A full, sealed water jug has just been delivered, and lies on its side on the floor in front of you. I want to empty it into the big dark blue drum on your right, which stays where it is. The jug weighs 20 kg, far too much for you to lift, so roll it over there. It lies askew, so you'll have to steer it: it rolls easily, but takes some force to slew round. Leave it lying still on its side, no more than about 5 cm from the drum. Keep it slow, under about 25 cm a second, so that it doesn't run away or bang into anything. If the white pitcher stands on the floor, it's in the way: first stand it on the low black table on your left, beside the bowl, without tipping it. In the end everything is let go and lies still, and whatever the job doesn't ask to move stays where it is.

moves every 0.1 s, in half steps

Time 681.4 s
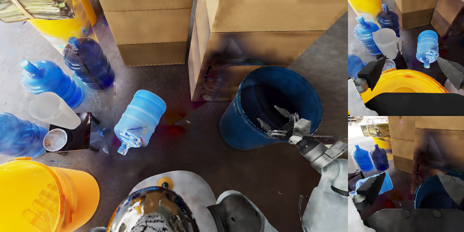C570 R592656312445524580582499557092e613675173 L344657253524559577596498472093e387644136

R489508509498504499500 L500500500500500500478
R476514517497508498500 L500500500500500500478
R453522526494510498487e505470486 L500500500500500500461e507468493
R443528533492512497487e511458488 L500500500500500500473e511458491
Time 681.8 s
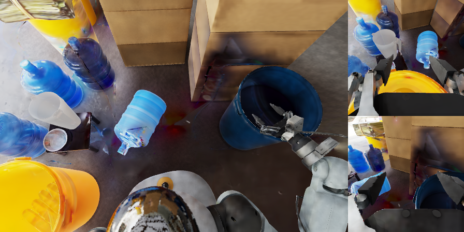C570 R588658317452527583586500550087e614674172 L344657254524559577596498471061e387641136

R434538535489510495489 L498504496497500500482
R448524522492506497500 L500500500500500500494
R448520522495506497489e518464505 L500498503502500501477e509466494
R448526532495512497489e528450512 L500498503500500500478e510458492
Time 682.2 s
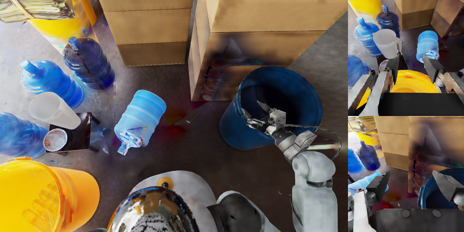C570 R579663323460532586591500542075e617669174 L344657253524559577596499471039e388638135

R433538534489510495491 L500502497498500499483
R447526519492506497500 L500498500500500500494
R449522521495506497489e535458534 L500500500500500500479
R447528531492512497489e546440554 L500500500500500500480
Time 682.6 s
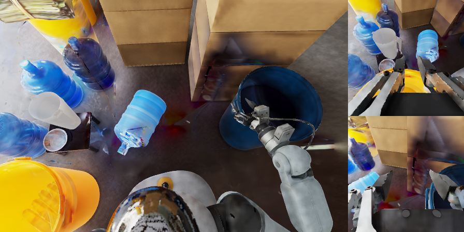C570 R571669330468537587594500534065e624662181 L344657253524560577596498471017e388635135

R431538532489510495492 L500500500500500500486
R447526519493504495500
R450528519494506498489e536452571 L500498500500500500494
R450534526494514498489e541444602 L500498500500500500494e504488498
